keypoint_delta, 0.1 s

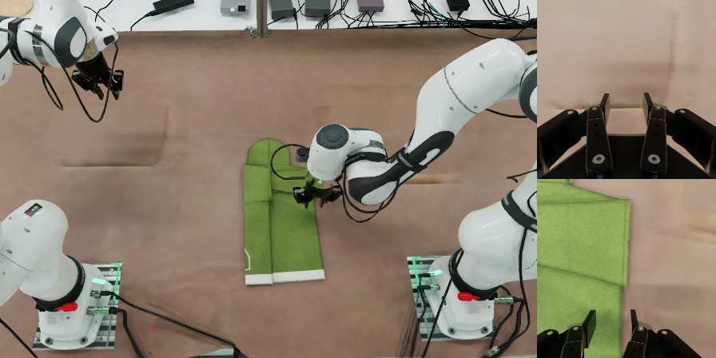R 147 1084 467, -1 100 -1, 100 1 5, 43. L -456 914 734, 0 100 -1, 100 0 0, 42. Camera 1125, 1 89 45, 100 -1 0

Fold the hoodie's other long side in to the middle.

R502500499498499503507499503 L500500500505500500496500500
